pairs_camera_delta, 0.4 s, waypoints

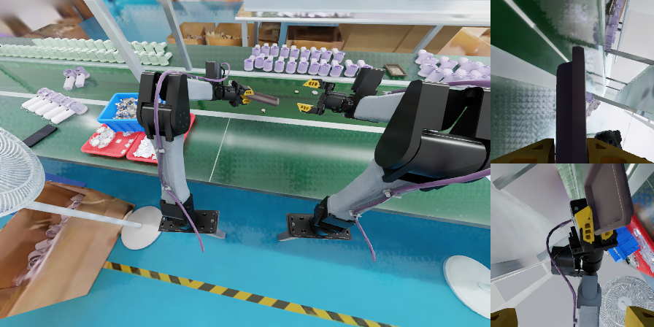R 217 -255 537, -81 -40 44, -16 86 48, 56. L 24 -311 659, 90 -12 42, 21 -73 -65, 13. Camera 573, -3 -50 -86

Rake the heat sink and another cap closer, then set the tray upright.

R: position x=-14 y=-9 z=+9 rotation rx=-0.5 ry=-1.2 rz=-2.1 grip=+1 | L: position x=-19 y=+10 z=-45 rotation rx=-15.8 ry=+14.2 rz=-3.2 grip=-13
